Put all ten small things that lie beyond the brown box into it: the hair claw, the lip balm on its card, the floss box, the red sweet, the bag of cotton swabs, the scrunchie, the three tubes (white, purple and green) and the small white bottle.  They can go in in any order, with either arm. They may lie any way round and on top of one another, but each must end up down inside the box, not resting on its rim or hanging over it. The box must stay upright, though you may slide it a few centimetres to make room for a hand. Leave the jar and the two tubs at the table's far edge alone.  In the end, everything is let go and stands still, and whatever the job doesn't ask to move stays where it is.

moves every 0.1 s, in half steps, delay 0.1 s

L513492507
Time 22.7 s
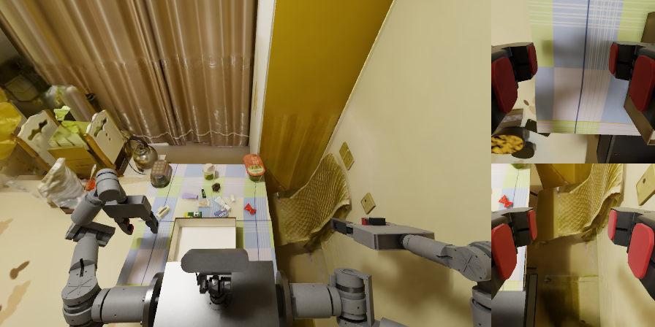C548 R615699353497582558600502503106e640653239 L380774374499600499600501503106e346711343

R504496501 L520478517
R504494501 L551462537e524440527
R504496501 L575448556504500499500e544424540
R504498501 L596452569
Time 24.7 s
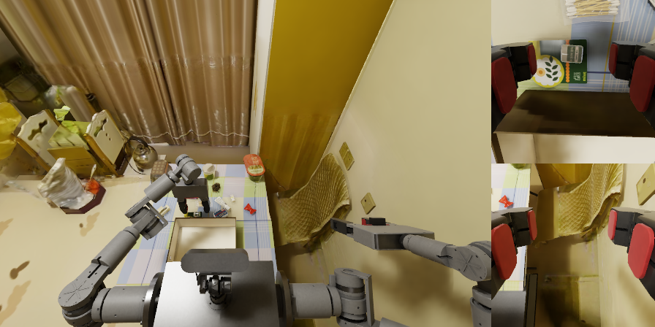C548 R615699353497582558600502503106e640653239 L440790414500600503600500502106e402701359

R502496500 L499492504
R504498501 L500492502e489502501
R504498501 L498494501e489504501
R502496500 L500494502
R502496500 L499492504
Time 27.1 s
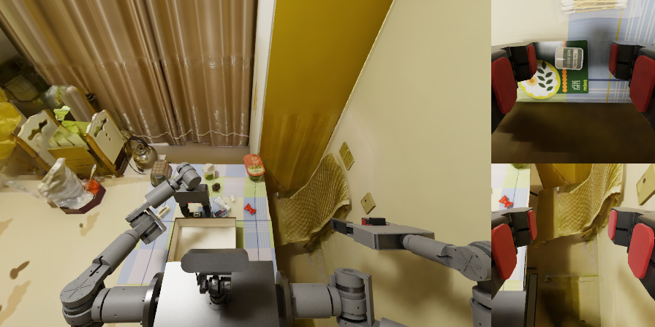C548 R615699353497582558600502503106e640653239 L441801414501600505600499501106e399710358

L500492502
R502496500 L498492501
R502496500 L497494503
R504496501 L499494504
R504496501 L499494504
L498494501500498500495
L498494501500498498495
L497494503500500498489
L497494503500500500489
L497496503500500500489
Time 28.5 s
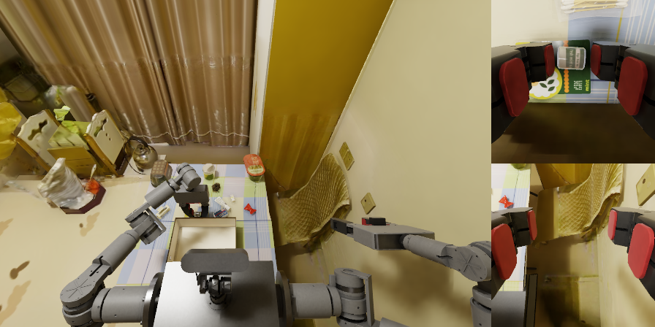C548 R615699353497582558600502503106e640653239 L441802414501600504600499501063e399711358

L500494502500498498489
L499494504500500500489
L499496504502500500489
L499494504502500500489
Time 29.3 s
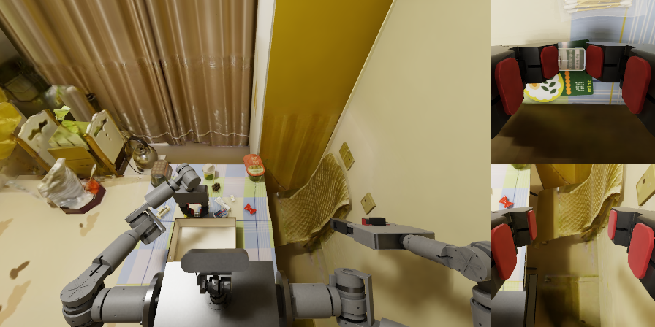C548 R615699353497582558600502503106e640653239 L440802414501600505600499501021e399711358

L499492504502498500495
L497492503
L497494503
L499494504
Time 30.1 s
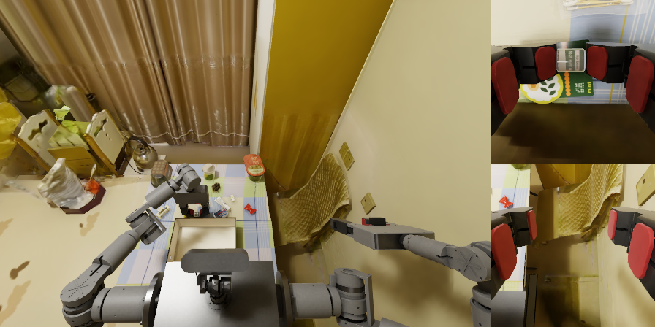C548 R615699353497582558600502503106e640653239 L440803413501600504600499502014e399711358

L497494503
L498478501
L499458504505500497500
L499420504509500496500
L498388501509500496500
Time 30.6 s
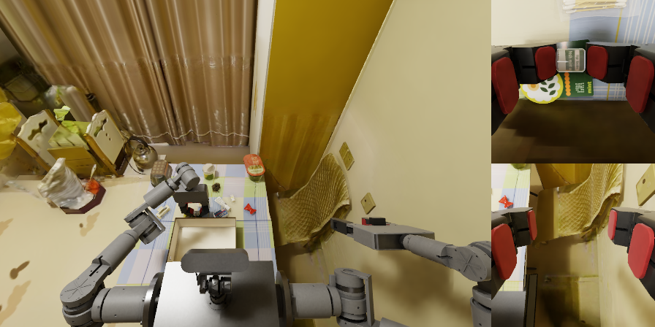C548 R615699353497582558600502503106e640653239 L441797413501600506600498501014e398709359

L495364503511500497500
L498352501514500495500
L525370475512500495500
L554392449510500494500
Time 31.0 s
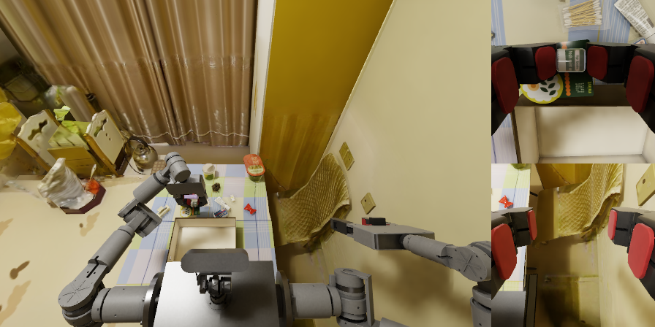C548 R615699353497582558600502503106e640653239 L441770413505599514600495501014e396700360

L582438425505502495500e552494496
L599478409e565510493
L602498404500502498500
L604506404499502496500
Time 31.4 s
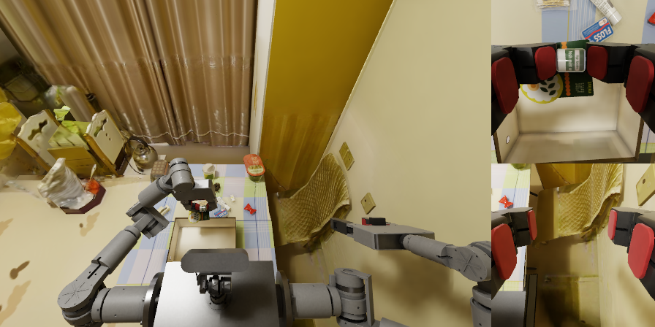C548 R615699353497582558600502503106e640653239 L460760396508598517600492500014e406698358

L574556432496502501500
L543604459492502506500e514542493
L516620483490500508500e497546497
L504620499490500508500
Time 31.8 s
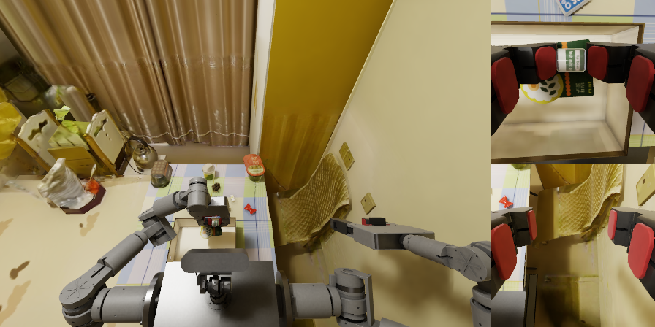C548 R615699353497582558600502503106e640653239 L475775383507599513600494499014e415706356

L497596503492500506500
L498576501495500505500
L498548501
L499526504498500501500
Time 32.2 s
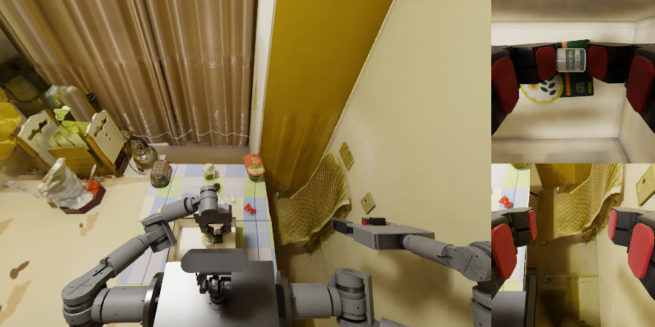C548 R615699353497582558600502503106e640653239 L475796382502600507600498499014e416715354

L499508504e510510494
L497498503e505508495
L497496503
L497496503
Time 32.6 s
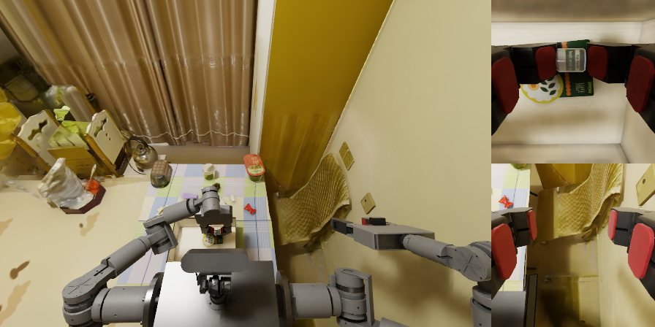C548 R615699353497582558600502503106e640653239 L475798383501600506600499499014e417716354

L497496503
L497494503
L497494503
L497496503
L497496503
L497494503
L497494503
L497496503
L497496503
L497494503500500500540
L500494502500500500540
L500494502500500500540
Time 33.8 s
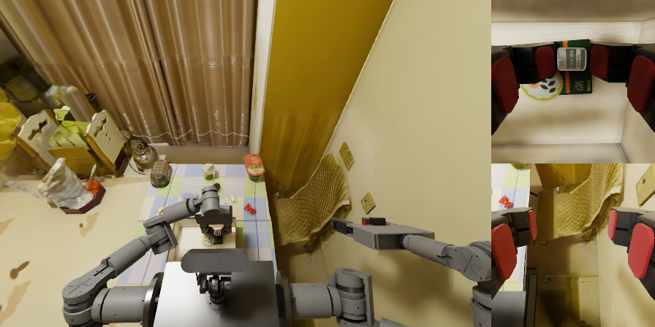C548 R615699353497582558600502503106e640653239 L475798383501600506600499499049e416716354

L498492501500500500540
L496478501502500499540
L495464503505500497525
L491428504507502496508
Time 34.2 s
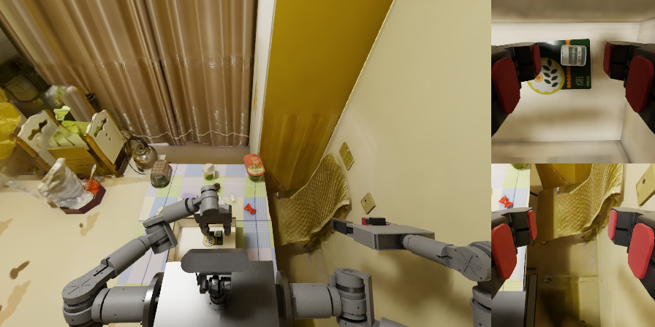C548 R615699353497582558600502503106e640653239 L474795383502600506600498498102e416715354

L486396505510502494500
L473378510510504492500
L463370516512508493500
L421410530506516499500
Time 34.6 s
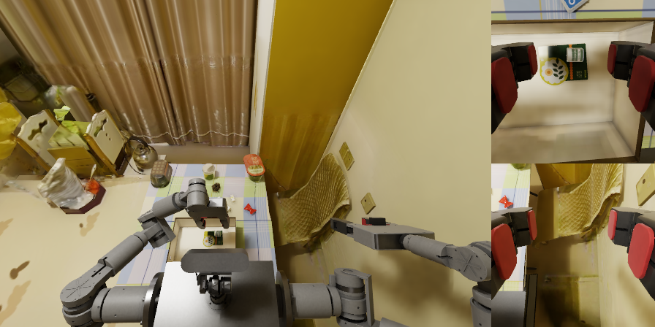C548 R615699353497582558600502503106e640653239 L471773384507599513600493495106e411708357

L384452546503524505500e403458519
L368482550498528508500e391472514
L364496551496528509500
L367496554498528508500
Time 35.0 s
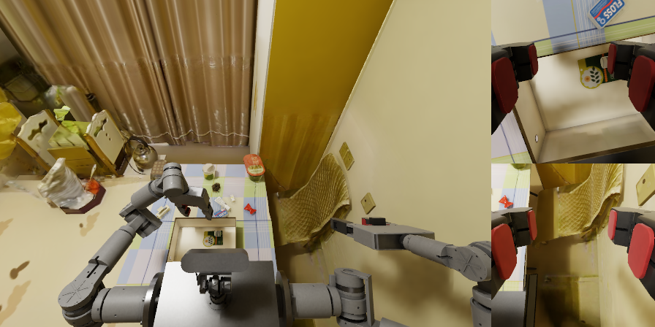C548 R615699353497582558600502503106e640653239 L447764393507599513597497477106e394700360

L365498553496528507500
L365498553496528509500
L366498551496528509500
L373524549494526507500e453500490
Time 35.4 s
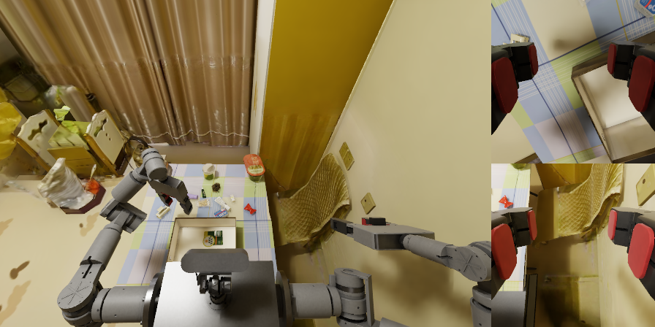C548 R615699353497582558600502503106e640653239 L418764404502600508590501456106e378697359

L381550547493524504500e465516491
L404574538493518502500
L427590527491516502500
L446578520491510502500
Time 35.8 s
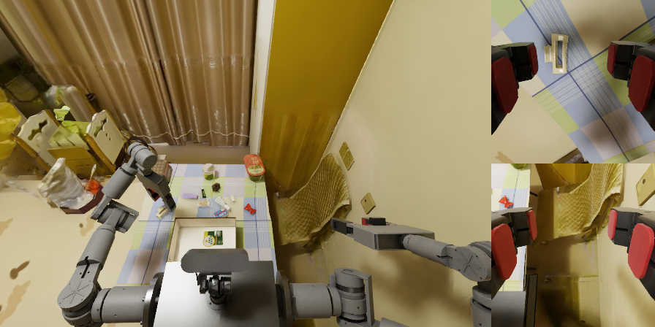C548 R615699353497582558600502503106e640653239 L395775414500600503581502441106e370698357

L458562519494508501500
L472540512e506520499
L482524506498502500500e508520500
L491510502
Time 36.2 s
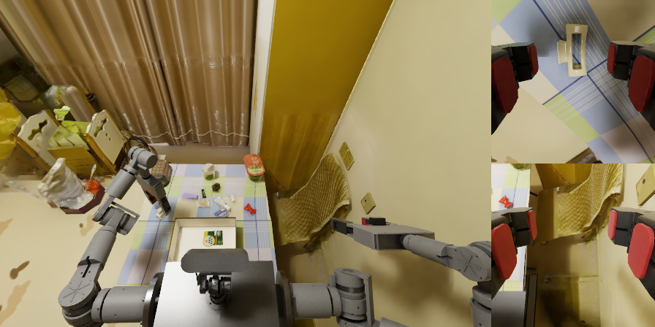C548 R615699353497582558600502503106e640653239 L387788417500600498578499437106e371702357

hold
hold
hold
L501514502
L504530501
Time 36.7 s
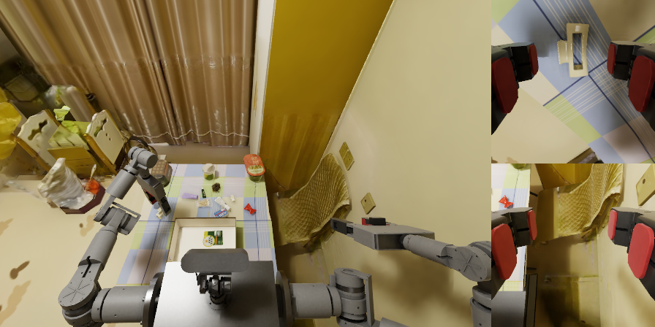C548 R615699353497582558600502503106e640653239 L387789417500600498577499437106e371703357

L504540501500502502500
L504544501
L502536500
L500530500e501532494
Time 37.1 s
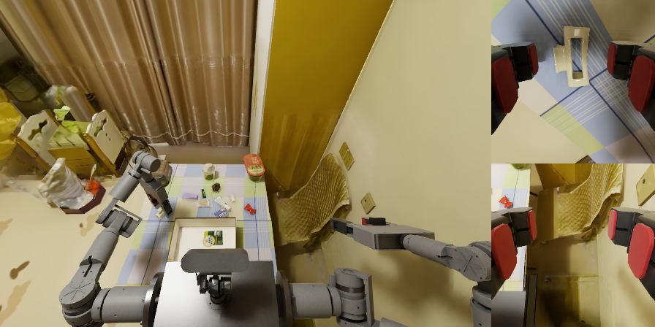C548 R615699353497582558600502503106e640653239 L388797417499600498577499436106e372707356

L500520500e505526497
L496512499
L498506500
hold
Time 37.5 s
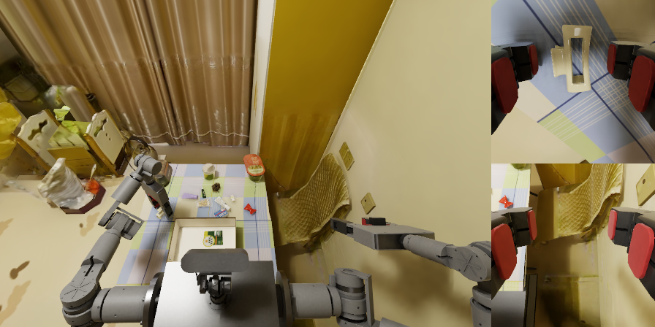C548 R615699353497582558600502503106e640653239 L388801417499600498577500436106e372711356

hold
hold
L500498500500500500495
L500498500500500500495
L500498498500500500491
